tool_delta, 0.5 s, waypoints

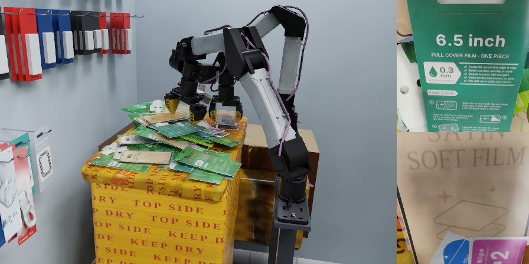R 104 489 1277, 2 100 -2, 99 -2 -11, 70. L -52 428 1150, -19 98 3, 71 16 -68, 94. Camera 513, 0 39 92, 100 0 0

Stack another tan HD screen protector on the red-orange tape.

R503510506495502502496 L507500509498499502501
